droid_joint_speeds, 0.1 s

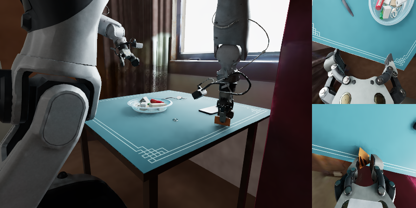R joints 7 -61 -62 -67 -51 -34 4, 427 -313 26, -1 1 -100, 95 32 0, 31. L joints 18 -16 -4 -92 35 -47 -26, 399 325 202, 15 -45 -88, -95 -32 0, 120. Camera -192 -656 259, 61 75 -25, 78 -63 0

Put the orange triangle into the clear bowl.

[0.51, 0.12, 0.02, -0.63, 0.29, -0.08, 0.46, 1.00, 0.00, 0.00, 0.00, 0.00, 0.00, 0.00, 0.00, 0.00]
